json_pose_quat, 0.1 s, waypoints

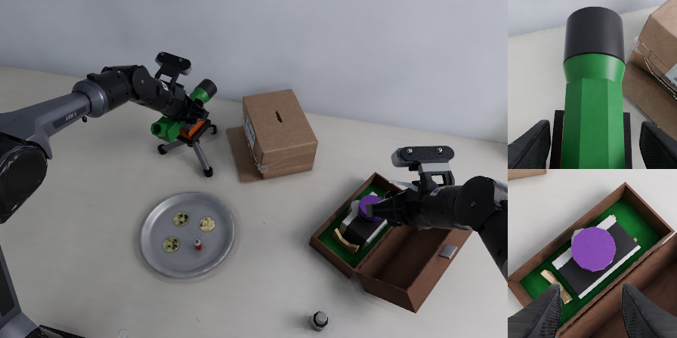R 361 -233 175, 47 20 -86, 33 -94 -4, 43. L 532 225 142, 60 -17 -78, -25 -97 2, 64. Camera 1 -67 688, 58 15 -80, 25 -97 0
{"right": {"position": [0.361, -0.233, 0.175], "rotation": [0.062, -0.951, -0.156, -0.259], "gripper": 0.043}, "left": {"position": [0.532, 0.225, 0.142], "rotation": [0.050, 0.937, -0.117, 0.325], "gripper": 0.064}}

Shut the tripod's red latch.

{"right": {"position": [0.345, -0.242, 0.192], "rotation": [0.077, -0.939, -0.066, -0.327], "gripper": 0.030}, "left": {"position": [0.508, 0.238, 0.182], "rotation": [0.048, 0.934, -0.120, 0.334], "gripper": 0.065}}
